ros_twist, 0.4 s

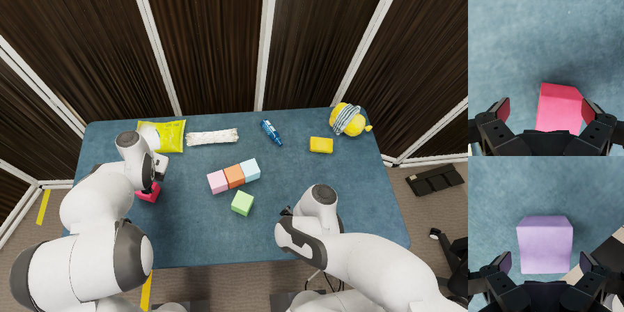R 277 -225 86, -7 9 -99, -76 -65 -1, 85. L 510 303 109, 0 3 -100, -97 25 1, 85. Camera 67 -1 1129, 46 -2 -89, -8 -100 -2

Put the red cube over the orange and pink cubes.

right_twist: {linear: {x: 0.000, y: 0.000, z: 0.000}, angular: {x: 0.00, y: 0.00, z: 0.00}}
right_gripper: {position: 0.085}
left_twist: {linear: {x: -0.002, y: 0.053, z: -0.015}, angular: {x: 0.01, y: 0.01, z: -0.13}}
left_gripper: {position: 0.085}
